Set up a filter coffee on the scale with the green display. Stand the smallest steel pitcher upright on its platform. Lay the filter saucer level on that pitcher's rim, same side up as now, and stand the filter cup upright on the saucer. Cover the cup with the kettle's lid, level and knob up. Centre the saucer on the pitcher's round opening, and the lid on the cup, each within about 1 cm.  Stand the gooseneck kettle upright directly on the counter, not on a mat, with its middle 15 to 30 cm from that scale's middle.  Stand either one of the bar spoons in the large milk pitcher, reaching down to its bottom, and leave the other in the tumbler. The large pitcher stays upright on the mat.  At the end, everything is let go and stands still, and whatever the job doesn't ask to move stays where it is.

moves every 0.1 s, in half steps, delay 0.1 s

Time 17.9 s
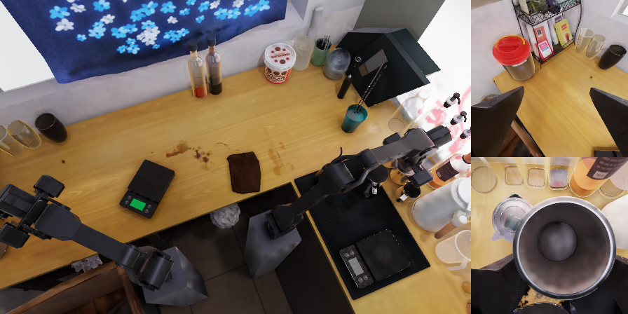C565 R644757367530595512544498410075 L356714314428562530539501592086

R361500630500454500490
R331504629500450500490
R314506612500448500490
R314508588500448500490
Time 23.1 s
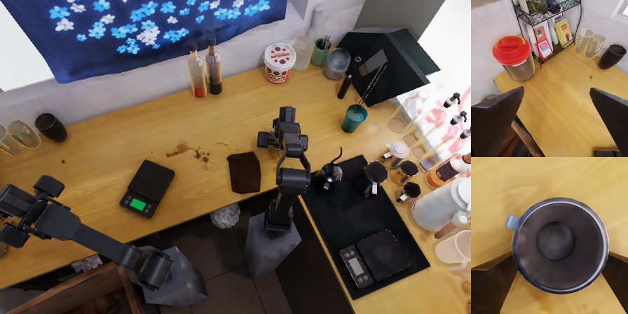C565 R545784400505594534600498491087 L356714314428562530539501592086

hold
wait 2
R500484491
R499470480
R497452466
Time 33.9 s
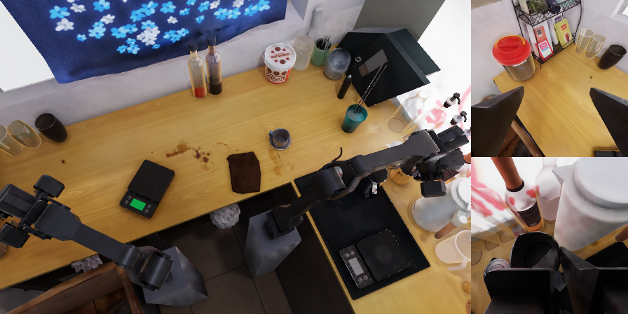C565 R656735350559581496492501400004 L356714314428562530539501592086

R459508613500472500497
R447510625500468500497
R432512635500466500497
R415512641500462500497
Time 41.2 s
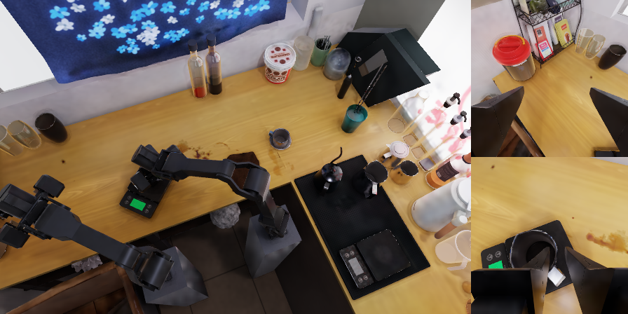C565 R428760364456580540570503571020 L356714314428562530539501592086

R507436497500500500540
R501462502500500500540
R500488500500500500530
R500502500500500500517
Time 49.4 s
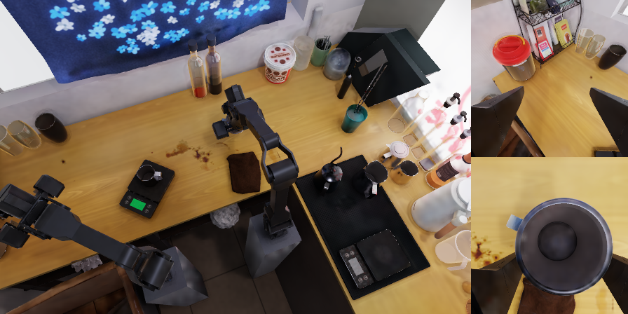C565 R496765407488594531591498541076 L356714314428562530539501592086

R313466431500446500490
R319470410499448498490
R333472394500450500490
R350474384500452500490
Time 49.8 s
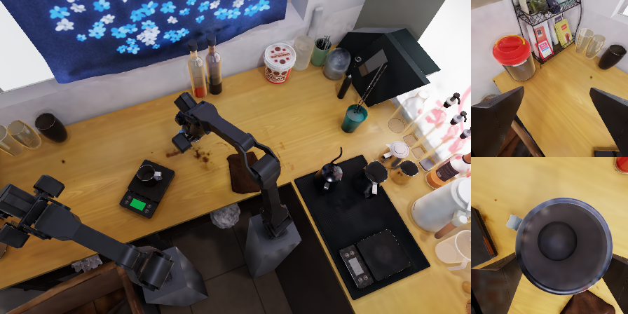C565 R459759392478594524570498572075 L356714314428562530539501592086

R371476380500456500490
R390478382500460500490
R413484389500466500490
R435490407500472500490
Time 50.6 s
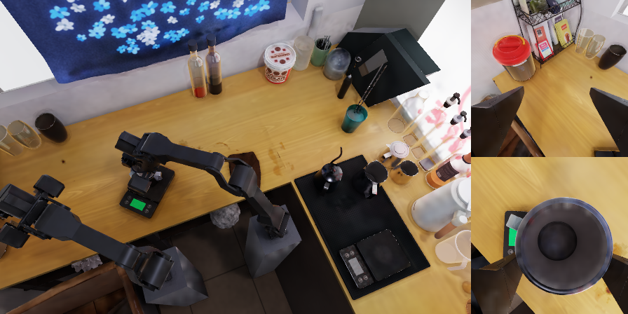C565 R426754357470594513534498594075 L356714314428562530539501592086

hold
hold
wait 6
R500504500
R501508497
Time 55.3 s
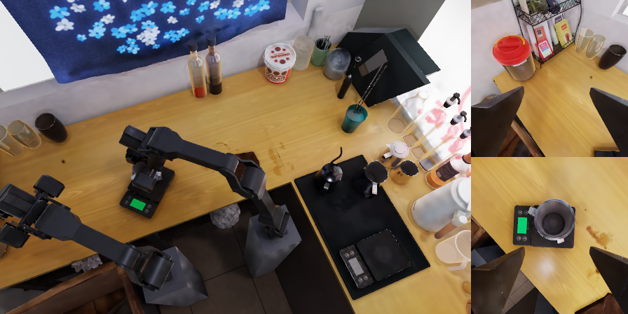C565 R434740354469594513534498594085 L356714314428562530539501592086

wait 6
R502502508500502500500
R501500530502508504500
R506502562505516506500
R512502594509524509500
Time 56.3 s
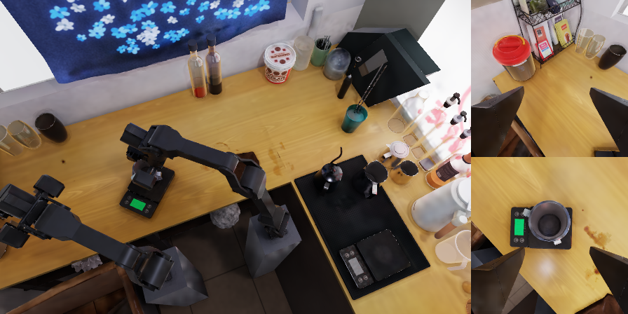C565 R434741358469594515537498593085 L356714314428562530539501592086

R524502622512532512500
R538502648515540513500
R558500670516546515500
R583498684519550515500
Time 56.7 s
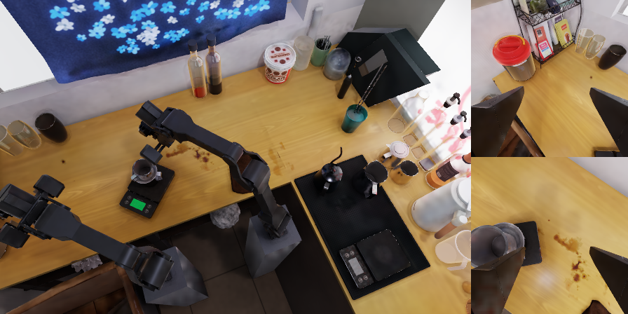C565 R440742384467589530558494581085 L356714314428562530539501592086

R609498692522554514500
R639494695525560515500
R672490690527564514500
R701488676529566510500
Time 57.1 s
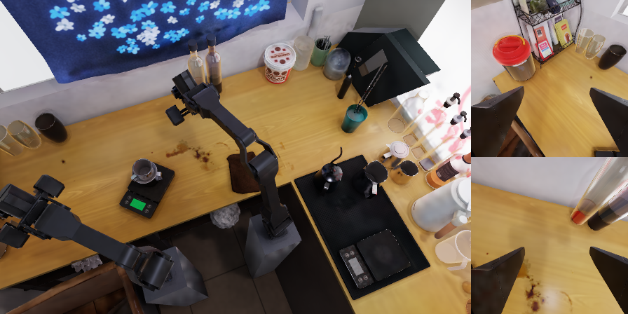C565 R464741422475579556585490552085 L356714314428562530539501592086

R727484657530566508500
R745484630530566508500
R761480602531566505500
R769480569530566501500
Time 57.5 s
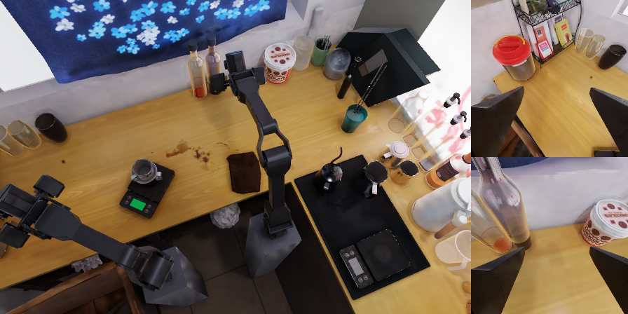C565 R510739451502564577599489506085 L356714314428562530539501592086

R765476538529562499500
R757476511528558498500
R740478486527556496500
R719480465524552495500
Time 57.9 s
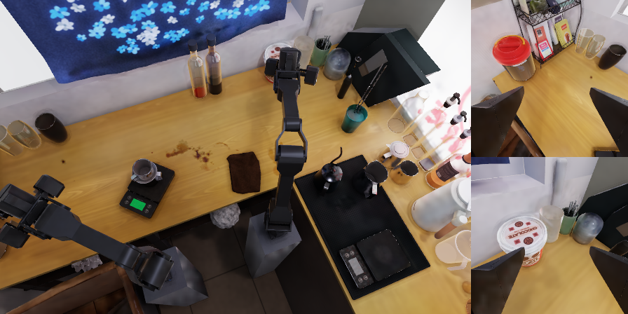C565 R562735458537548580592491463085 L356714314428562530539501592086

R689482455520544495500
R660484449518538496500
R624488453513530496500
R590492461510522497500
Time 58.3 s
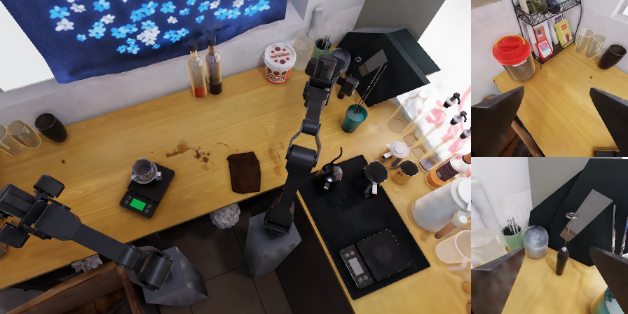C565 R599731449561536570577495436085 L356714314428562530539501592086

R552494475505514497500
R518498491
hold
hold
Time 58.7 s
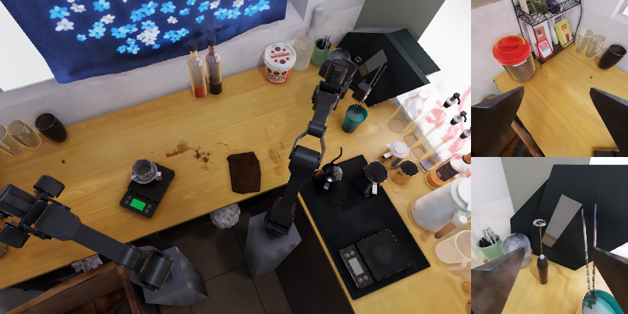C565 R608730445568532566571496429085 L356714314428562530539501592086

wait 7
R511498495503498501500
R538496482506492499500
R564492462513486494500
R577486447517482489500
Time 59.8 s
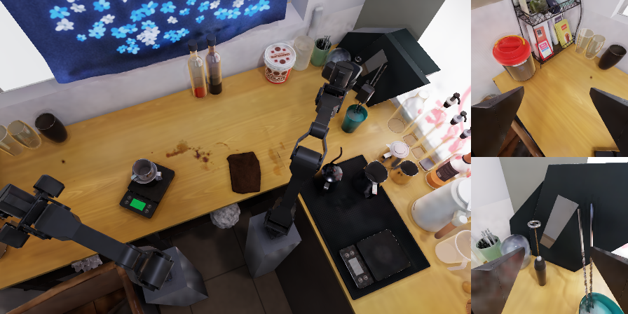C565 R613730443566530569573499432085 L356714314428562530539501592086

R567484445514482487500
R544486458509488491500
R515492481505496496500
R498496496
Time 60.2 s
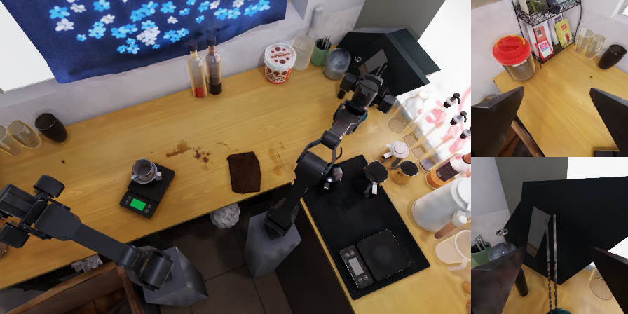C565 R625728434560520577579500439085 L356714314428562530539501592086

R497500499
hold
hold
hold
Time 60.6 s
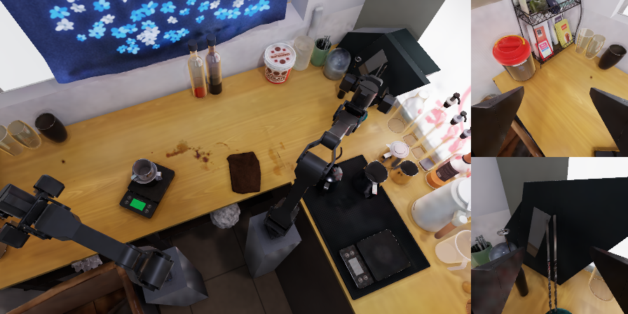C565 R624728434560520578579499439085 L356714314428562530539501592086

hold
R504500505500500500460
R505500511500500500460
R508500512500500500460
R507502510500500500464
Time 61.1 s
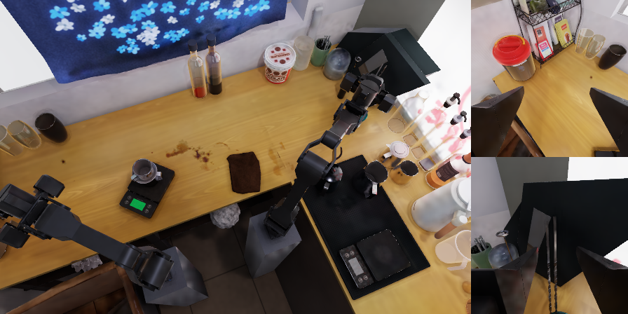C565 R625728435560519578579499439039 L356714314428562530539501592086

R507502510500500500485
R508504512500500500495
R508504512500500500507
R508502512
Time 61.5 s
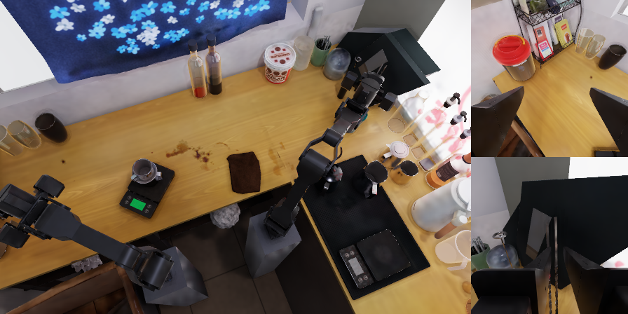C565 R626728437560519578579499439014 L356714314428562530539501592086

R511502514
R517504521
R512502516
R512504516
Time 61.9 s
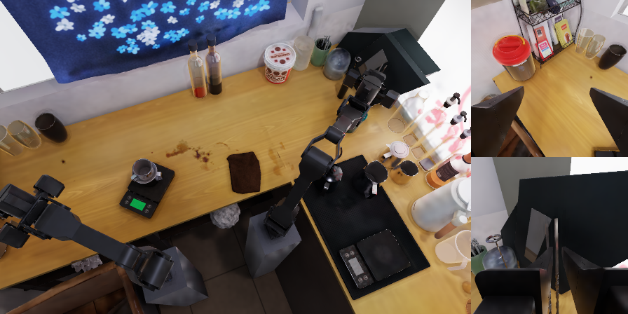C565 R629729440560519578579499439012 L356714314428562530539501592086

R516504519
R513502518
R510502511
R504500505
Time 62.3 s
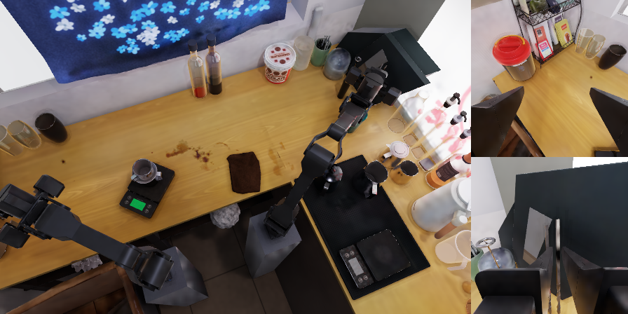C565 R631730443560520578579499439012 L356714314428562530539501592086

hold
R500502500501500502488
R500500500501500502488
hold
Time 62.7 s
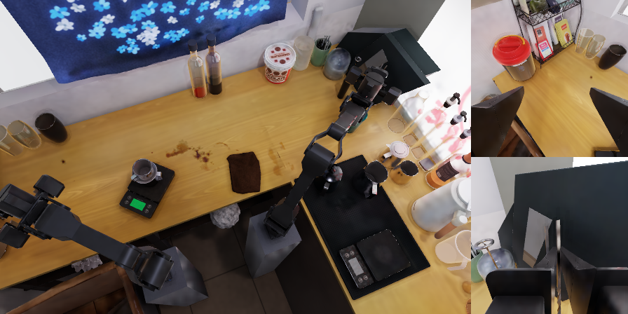C565 R631730444560520578579500439002 L356714314428562530539501592086

hold
hold
R500488500
R499472503
R500442500
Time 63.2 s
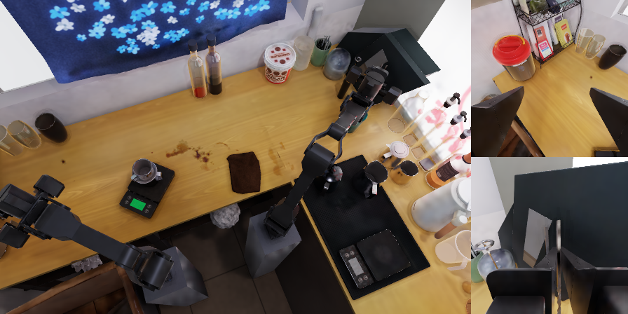C565 R632729444560520578579500439002 L356714314428562530539501592086

R502416499
R501398497
R499390498
R501398497
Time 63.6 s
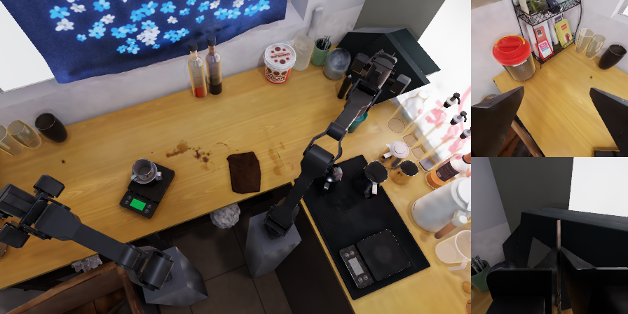C565 R632712444560520578579500439002 L356714314428562530539501592086

R498404501
R500448500
R500484500
hold
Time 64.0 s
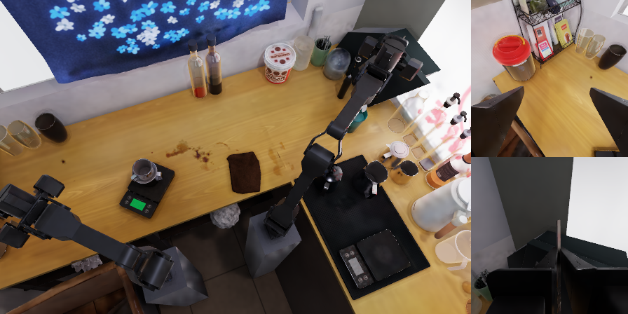C565 R632697444560519578579500439002 L356714314428562530539501592086

R501504502
hold
hold
R507496488
R525490455501508497499
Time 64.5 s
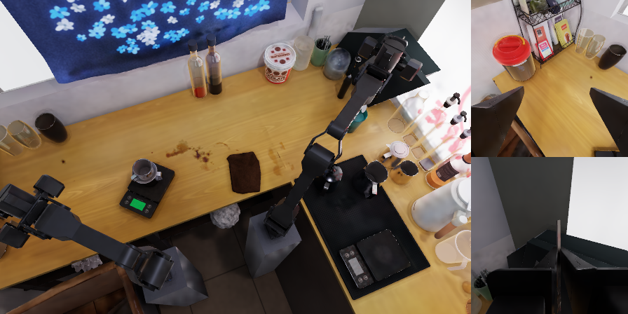C565 R632698445560520578579500439002 L356714314428562530539501592086

R543482410503516496499
R555474371505524496499
R557472339504530494499
R549480321504532494499
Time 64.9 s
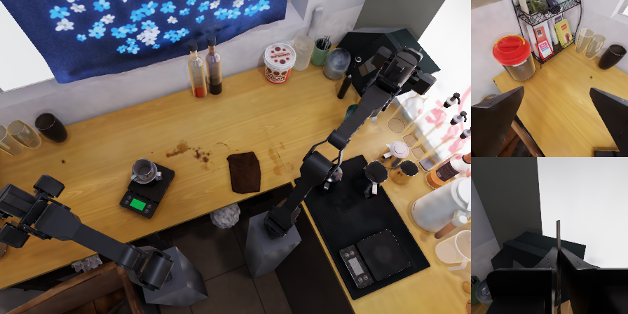C565 R641694425569517570571500430002 L356714314428562530539501592086

R534486313504532494499
R519496315504532494499
R506504333504530494499
R494508359502526495499
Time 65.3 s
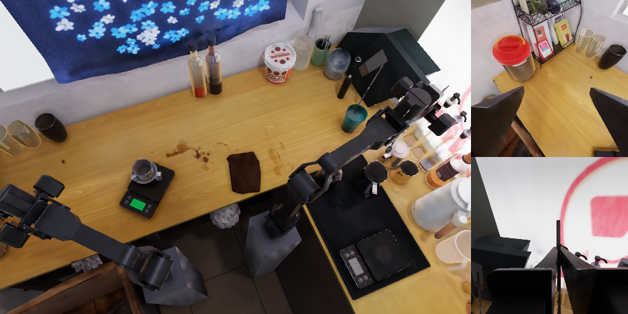C565 R647690387584511553553500415002 L356714314428562530539501592086

R489510394502520495499
R489506436501512497499
R495502476
R498498496
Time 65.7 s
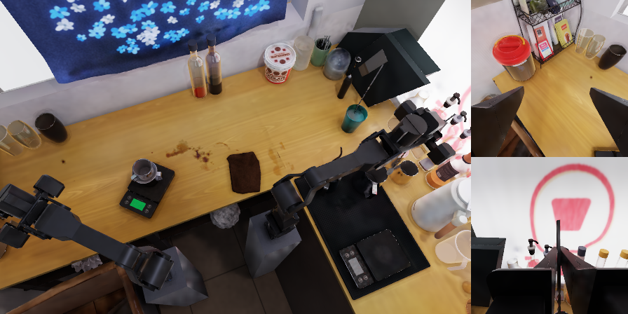C565 R646691369590508542542499409002 L356714314428562530539501592086

hold
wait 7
R503514501
R505548502
R504590500
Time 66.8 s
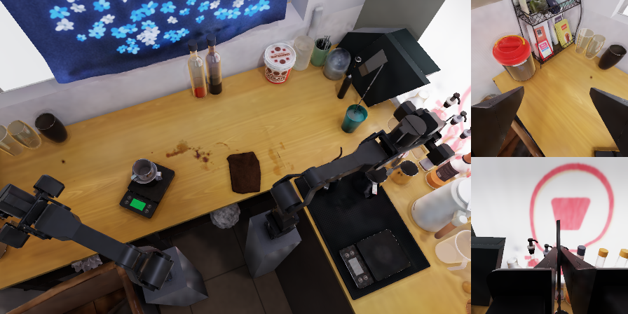C565 R646692369590508542542499409002 L356714314428562530539501592086

R496618497
R488622493
R480604492
R483570493
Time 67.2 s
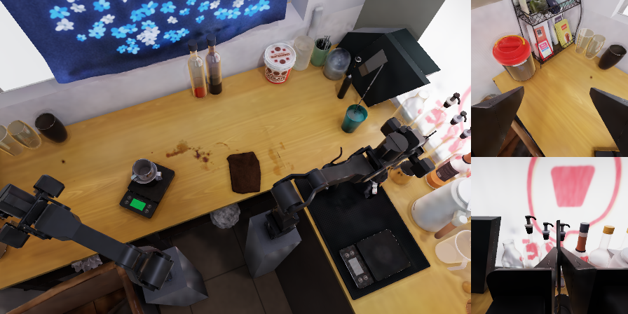C565 R644714368590508542542499409002 L356714314428562530539501592086

R492532497
R499506498
hold
hold
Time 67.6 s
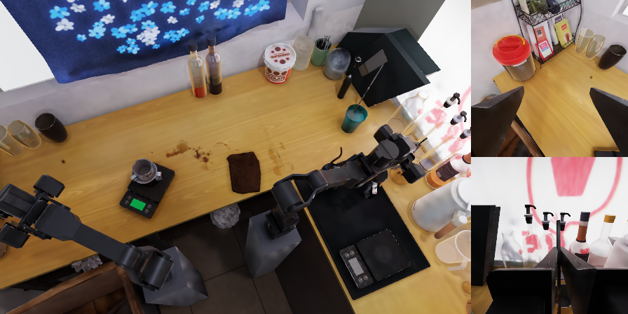C565 R642720367590508542542499409002 L356714314428562530539501592086

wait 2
R500506500
R500508500
R501512502
R500510500
R498508501
R500508500
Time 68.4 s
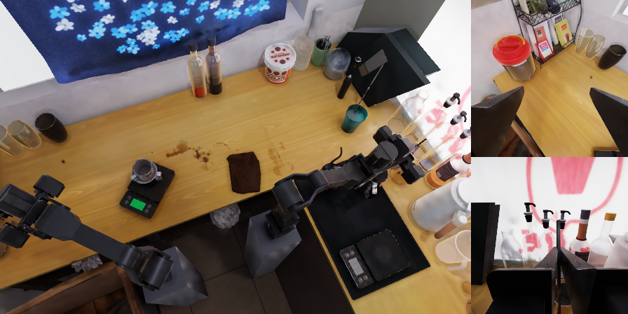C565 R642721367590508542542499409002 L356714314428562530539501592086

R500510500
R500510500
R500510500
R500508500
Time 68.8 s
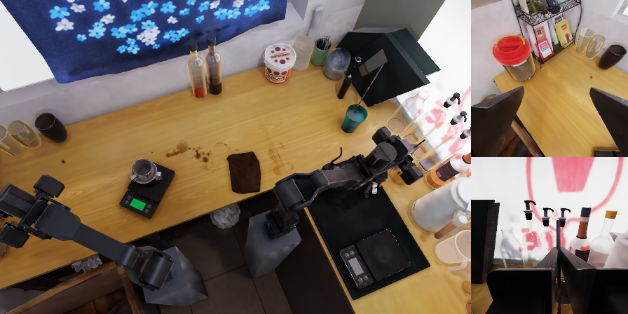C565 R642723367590508542542499409002 L356714314428562530539501592086

R500508500
R500510500
R500510500
R500512500
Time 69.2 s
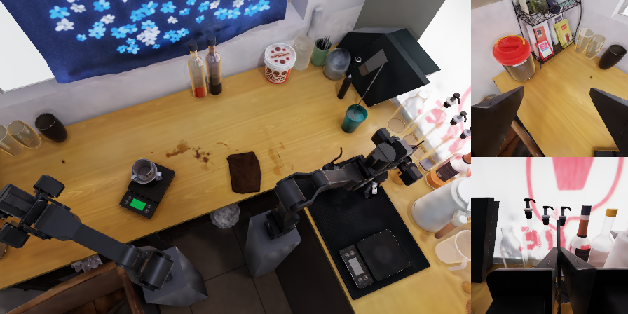C565 R642724367590508542542499409002 L356714314428562530539501592086

R500508500
R500510500
R500500500
hold
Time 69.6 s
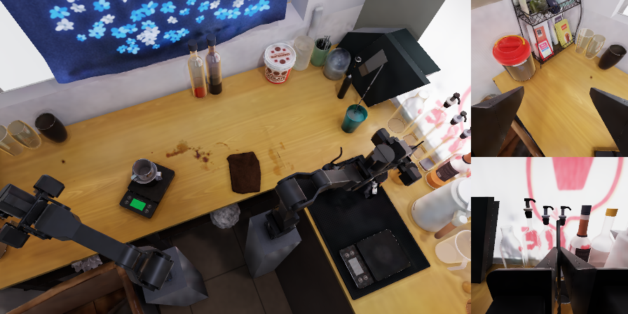C565 R642725367590507542542499409002 L356714314428562530539501592086

hold
hold
hold
R500502500500500500524
R500500500502500499524
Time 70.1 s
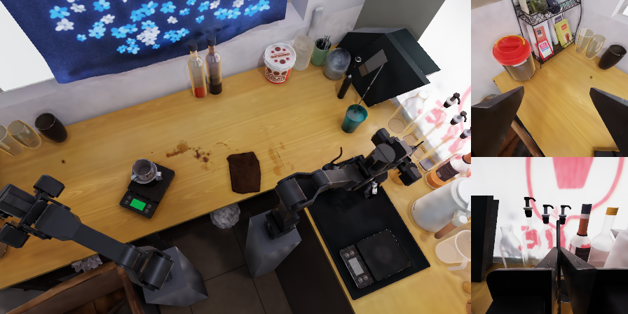C565 R642725367590508542542499409004 L356714314428562530539501592086

R499500498502500499520
hold
hold
hold
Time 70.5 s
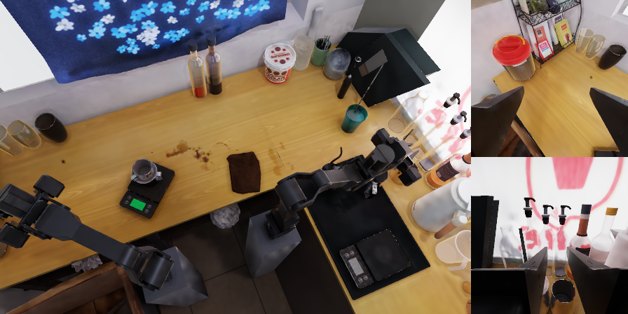C565 R642725367590507542542499409025 L356714314428562530539501592086

hold
hold
R488486494
R474466488
R470452484499500498540
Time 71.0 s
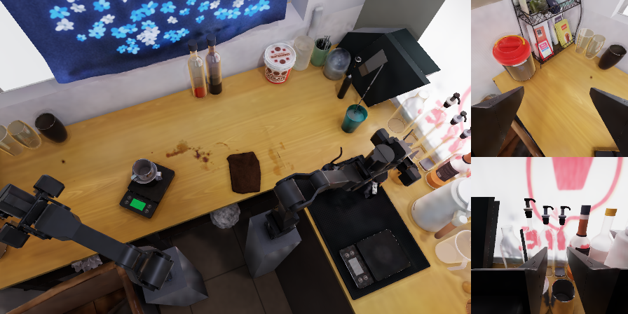C565 R641723366590507542542499409025 L356714314428562530539501592086

R470448484499500498540
R481466489500500500540
R492488497500500500526
R500498500500500500512
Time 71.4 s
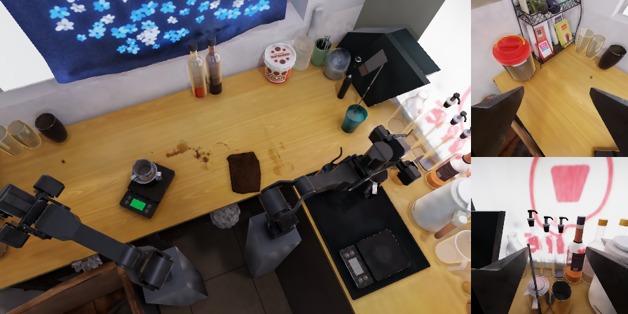C565 R636715364590507542543499409079 L356714314428562530539501592086

hold
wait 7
R498502501
R495510504496500506500
R489520510494498512500
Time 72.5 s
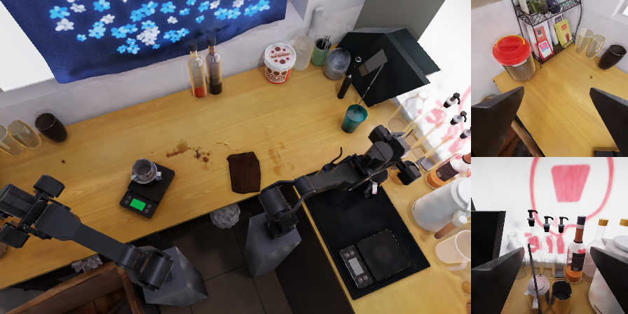C565 R636716364590508543543499410086 L356714314428562530539501592086

R482530513492494515500
R477538516490494520500
R468546518485492525500
R461554517484492530500
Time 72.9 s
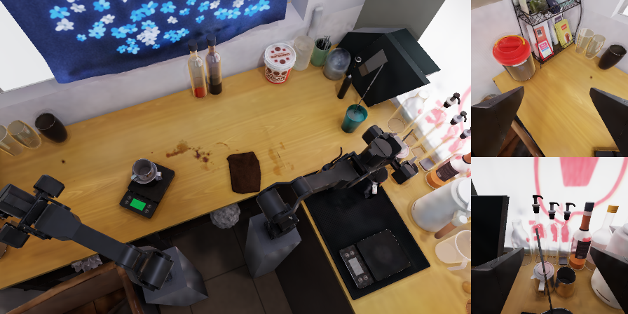C565 R632722367587521545546499411086 L356714314428562530539501592086

R452556515482490531500
R445558511480490532500
R436558506478488533500
R429558501477488536500
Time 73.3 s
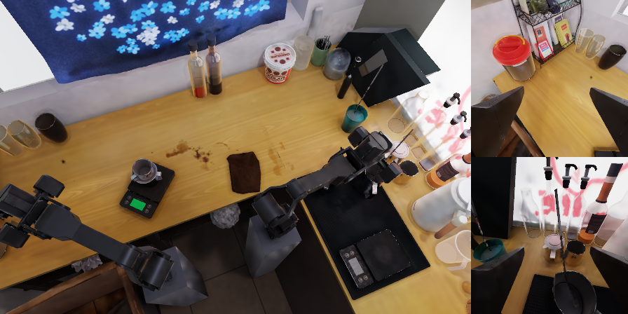C565 R621733369576545546552499415086 L356714314428562530539501592086

R422556495477488536500
R419552488476488534500
R419546484475488532500
R418540478475488530500
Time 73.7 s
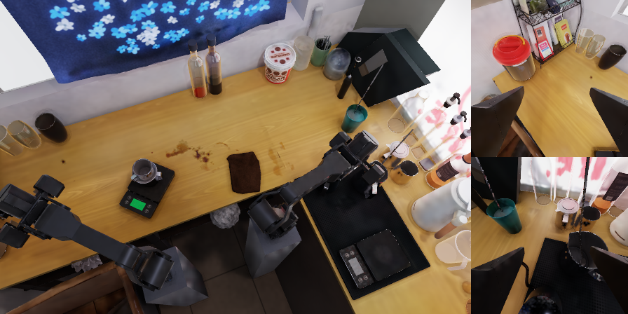C565 R605743368559569542559499420086 L356714314428562530539501592086

R421534474476490529500
R426530471477490527500
R434524470480492523500
R442516472482492518500
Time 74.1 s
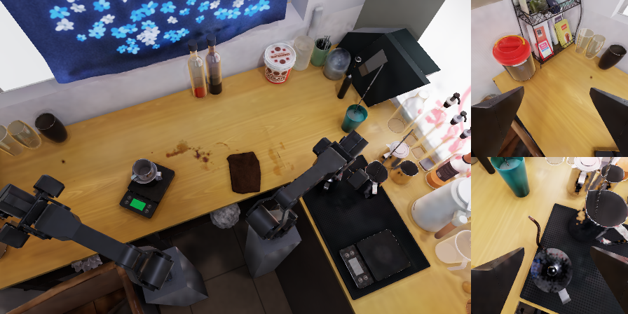C565 R590749362541585533565499424086 L356714314428562530539501592086

R453512476485494514500
R464508482490496512500
R480504487495498507500
R491502495
